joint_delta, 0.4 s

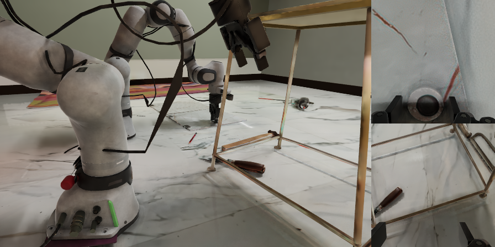R joints -4 -63 -7 -160 -1 125 -9, 352 -358 395, 47 2 -88, 0 -100 -3, 88. L joints 13 27 -3 -125 3 151 7, 549 405 20, 0 0 -100, -1 -100 0, 61. Camera 82 -837 431, 21 93 -31, 97 -22 0

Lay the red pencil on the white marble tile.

L501486499496499490501499
